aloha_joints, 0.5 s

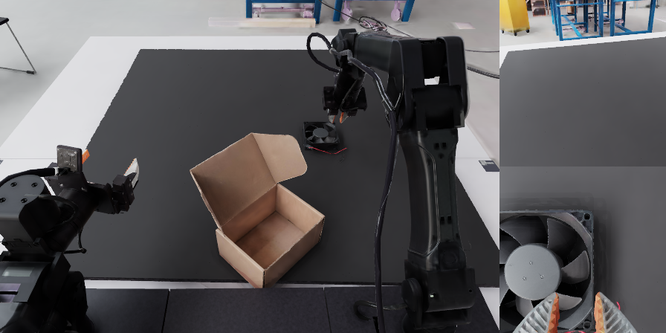R joints 10 134 114 -52 3 7, 525 -241 83, 31 -2 -95, -5 -100 0, 19. L joints -1 0 1 0 10 2, 239 244 203, 98 -21 -1, -21 -98 -5, 90. Camera -215 -9 624, 72 0 -69, -1 -100 -1
[-0.013, -0.002, 0.010, -0.007, 0.175, 0.043, 1.00, 0.176, 2.340, 1.982, -0.913, 0.048, 0.126, 0.21]

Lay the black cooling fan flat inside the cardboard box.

[-0.013, -0.002, 0.010, -0.007, 0.175, 0.043, 1.00, 0.186, 2.382, 2.045, -0.973, 0.045, 0.127, 0.20]
